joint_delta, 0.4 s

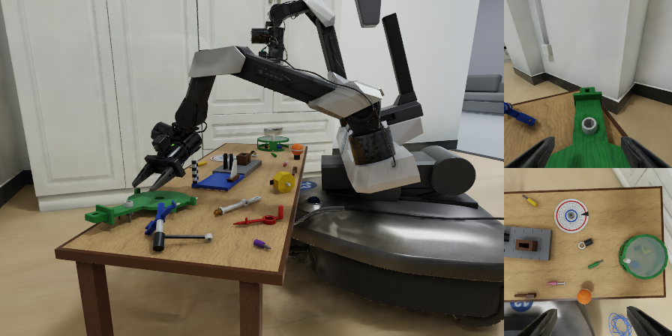R joints 16 88 -90 73 -6 15, 272 -281 612, 1 1 -100, 1 -100 -1, 63. L joints -13 143 -94 5 65 -68, 483 384 368, 30 84 -46, 94 -34 -2, 60. Camera 76 1048 600, 21 -95 -25, -98 -21 0

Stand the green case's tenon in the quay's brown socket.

R500500500500500500499 L507537450519518485499
